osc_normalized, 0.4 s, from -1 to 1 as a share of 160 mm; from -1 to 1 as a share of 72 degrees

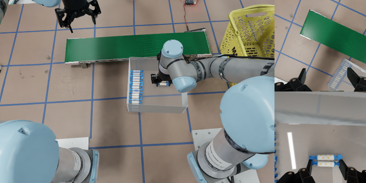R 370 -135 13, 0 0 -100, -5 -100 0, 61. L 477 199 342, -1 5 -100, 43 -90 -5, 89. Camera -38 20 897, 39 -2 -92, -6 -100 -1

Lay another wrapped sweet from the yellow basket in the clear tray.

[0.068, -0.002, 0.004, 0.000, 0.000, 0.000, 0.52, 0.000, 0.000, 0.000, 0.000, 0.000, 0.000, -1.00]
